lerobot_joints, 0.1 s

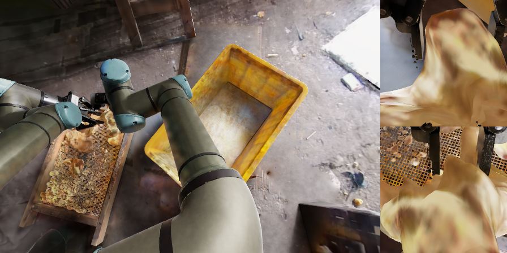R joints 116 -44 78 -126 -68 106, 561 306 272, -13 35 -93, 98 20 -6, 60. L joints 105 -59 104 -131 -117 -85, 549 390 282, 4 -45 -89, -98 -19 5, 31. Camera 353 -44 967, 25 8 -96, 7 -100 -6
{"right_j1.pos": 115.9, "right_j2.pos": -43.8, "right_j3.pos": 77.6, "right_j4.pos": -126.4, "right_j5.pos": -68.3, "right_j6.pos": 106.2, "right_grip.pos": 69, "left_j1.pos": 104.9, "left_j2.pos": -59.1, "left_j3.pos": 104.4, "left_j4.pos": -131.3, "left_j5.pos": -116.6, "left_j6.pos": -85.5, "left_grip.pos": 35}

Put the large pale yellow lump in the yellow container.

{"right_j1.pos": 114.6, "right_j2.pos": -46.5, "right_j3.pos": 79.6, "right_j4.pos": -126.0, "right_j5.pos": -68.3, "right_j6.pos": 107.0, "right_grip.pos": 68, "left_j1.pos": 103.0, "left_j2.pos": -60.7, "left_j3.pos": 103.4, "left_j4.pos": -128.7, "left_j5.pos": -116.6, "left_j6.pos": -85.5, "left_grip.pos": 34}
